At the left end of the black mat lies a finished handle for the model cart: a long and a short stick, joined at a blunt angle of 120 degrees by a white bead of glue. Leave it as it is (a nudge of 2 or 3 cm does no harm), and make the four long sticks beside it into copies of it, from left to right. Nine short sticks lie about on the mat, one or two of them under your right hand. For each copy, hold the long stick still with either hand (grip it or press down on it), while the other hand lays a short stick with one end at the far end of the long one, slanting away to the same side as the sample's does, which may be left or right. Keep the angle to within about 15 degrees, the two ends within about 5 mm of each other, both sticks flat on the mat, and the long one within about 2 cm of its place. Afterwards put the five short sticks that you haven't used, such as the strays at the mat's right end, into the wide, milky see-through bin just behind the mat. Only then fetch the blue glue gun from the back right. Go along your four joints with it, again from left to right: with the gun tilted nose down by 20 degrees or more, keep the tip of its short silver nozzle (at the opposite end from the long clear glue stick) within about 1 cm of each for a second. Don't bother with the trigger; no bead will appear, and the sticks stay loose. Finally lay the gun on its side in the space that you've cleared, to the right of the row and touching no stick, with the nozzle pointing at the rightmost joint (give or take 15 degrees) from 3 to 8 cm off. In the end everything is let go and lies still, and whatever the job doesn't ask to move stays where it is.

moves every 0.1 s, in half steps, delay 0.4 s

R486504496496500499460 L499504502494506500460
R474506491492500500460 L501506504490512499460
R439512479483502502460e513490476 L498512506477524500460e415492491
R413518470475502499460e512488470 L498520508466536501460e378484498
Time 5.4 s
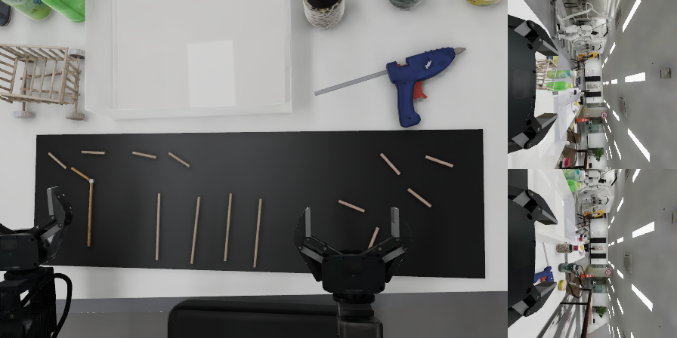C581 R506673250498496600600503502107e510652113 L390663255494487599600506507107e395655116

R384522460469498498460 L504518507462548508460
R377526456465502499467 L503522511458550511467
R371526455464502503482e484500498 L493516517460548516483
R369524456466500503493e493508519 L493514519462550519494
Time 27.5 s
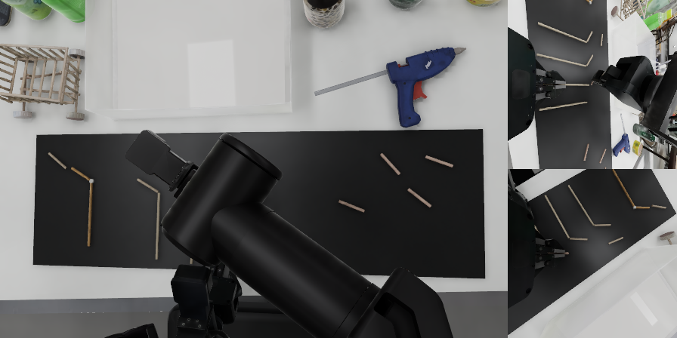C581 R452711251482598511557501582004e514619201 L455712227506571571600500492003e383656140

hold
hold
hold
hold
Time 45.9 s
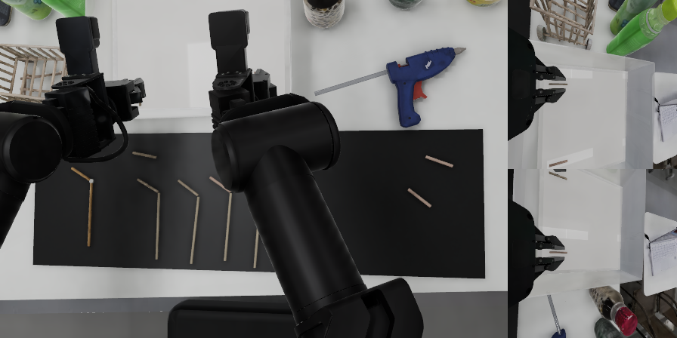C581 R468705294499589545600500504018e501616203 L416706293498591541600500504019e397614202

R527448447499492502500 L507444427497488497500
R565478429496480501500 L507486415493476496500
R593496416492470498500 L504510418491464495500
R621516427489462495500 L508534432488452492500
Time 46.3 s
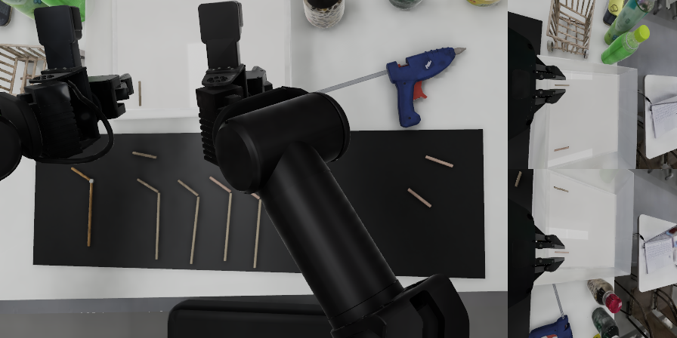C581 R468692292499589545600500504019e513617202 L415691291496591540600501506020e385618199

R624528438487454494500 L506544448488446492500
R632534457489452489500 L509550459486440490500e526534474
R585520477494470492500 L506534477491464494500e508510492
R578520482492470492500 L503536480491466495500
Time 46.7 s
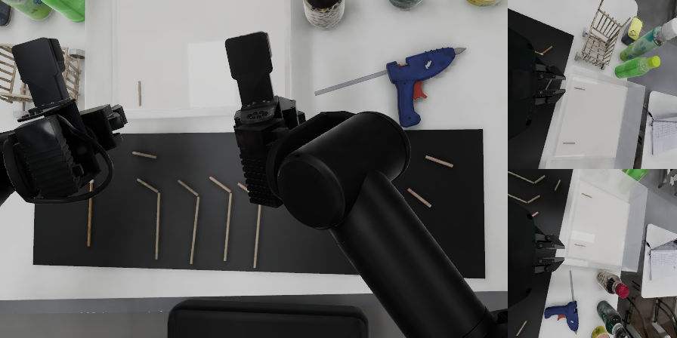C581 R480688277490592539598501522019e534619196 L415687276489593535596501528020e378630189

R552516485493472494500 L499522487495472496500
R583524485495466488500 L507534483492462492500
R555520488496472493500 L500524492495472495500e508500502
R586530482491464487500 L504536485492464492500e514500504
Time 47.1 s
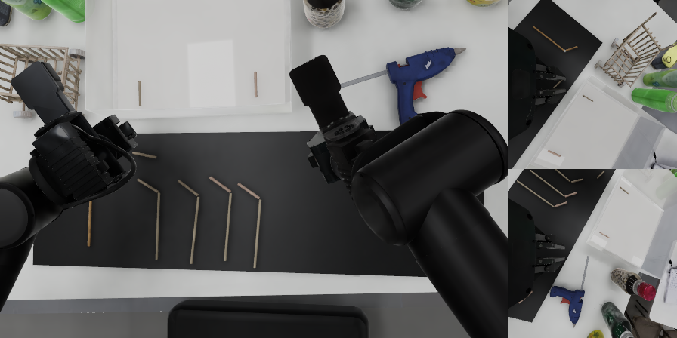C581 R499694270485595529589501545019e547613193 L416694270484596524583500556020e381636184

R598540481491446489500 L497540489492446492500
R629550477491444481500 L506548485491440487500
R605544479492452483500 L506544487493450488500
R581536485493462488500 L503538488494460490500e519494507
